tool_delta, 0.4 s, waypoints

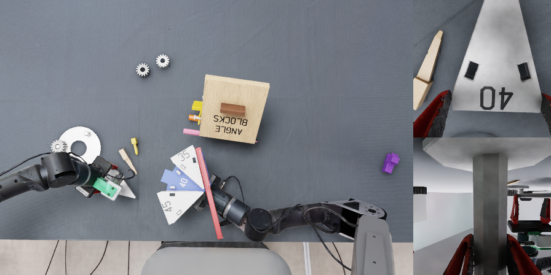R -68 915 -15, -81 33 48, -51 0 -86, 24. L -310 951 -12, 15 98 -10, -55 0 -83, 76. Camera 995, -1 99 11, 100 1 0

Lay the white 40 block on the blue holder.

R502500499501501500476 L565444377506503481459
